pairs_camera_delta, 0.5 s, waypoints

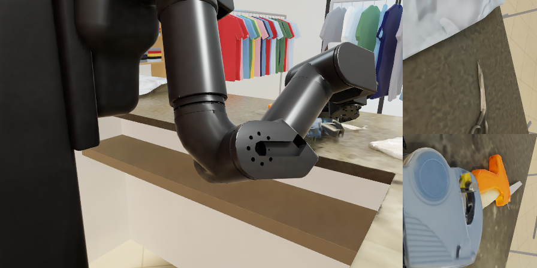R 315 -41 865, 8 22 97, 100 3 -9, 105. L -382 -273 1149, 70 44 56, 49 28 -83, 105. Camera 554, 0 -96 -30

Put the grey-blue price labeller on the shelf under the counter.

R: position x=+1 y=+10 z=+12 rotation rx=+0.0 ry=+0.0 rz=+0.2
